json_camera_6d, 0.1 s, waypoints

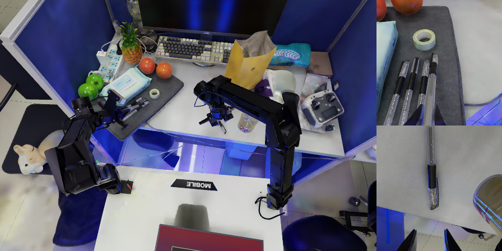R 140 -12 930, 24 39 89, 91 -42 -6, 23. L -254 -66 923, 58 -31 75, 74 60 -32, 8. Camera 894, 1 -47 -88
{"right": {"position": [0.140, -0.012, 0.930], "rotation": [-0.349, -0.820, 0.454, 0.905, -0.420, -0.062], "gripper": 0.023}, "left": {"position": [-0.254, -0.066, 0.923], "rotation": [0.347, -0.741, -0.574, 0.735, 0.595, -0.324], "gripper": 0.008}}

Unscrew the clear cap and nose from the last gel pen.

{"right": {"position": [0.141, -0.009, 0.937], "rotation": [-0.353, -0.819, 0.453, 0.904, -0.424, -0.062], "gripper": 0.024}, "left": {"position": [-0.253, -0.067, 0.922], "rotation": [0.343, -0.743, -0.575, 0.735, 0.593, -0.328], "gripper": 0.000}}
